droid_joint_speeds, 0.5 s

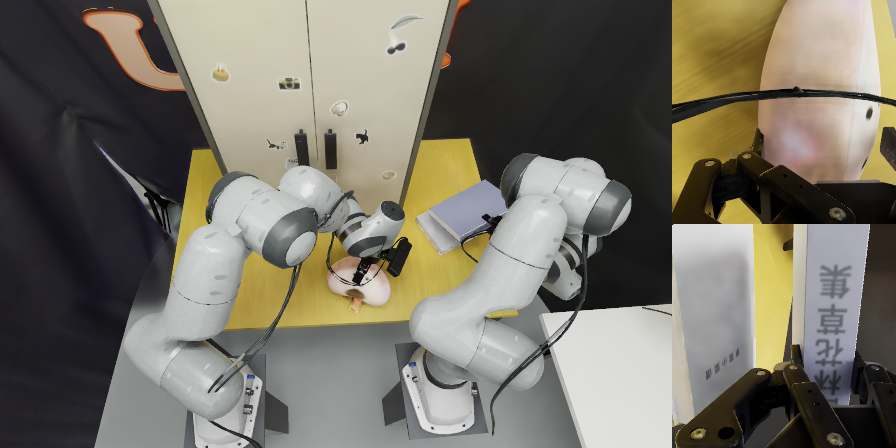R joints -31 46 -23 -129 106 94 -77, 451 -540 176, 86 41 -31, 28 13 95, 35. L joints -37 41 -13 -118 21 144 -125, 330 -116 113, -8 20 -98, -85 50 17, 88. Camera -154 -5 1313, 49 -3 -87, -7 -100 -1

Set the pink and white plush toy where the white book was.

[0.00, 0.00, 0.00, 0.00, 0.00, 0.00, 0.00, 1.00, -0.02, 0.08, 0.03, 0.02, 0.02, 0.06, -0.01, 0.00]
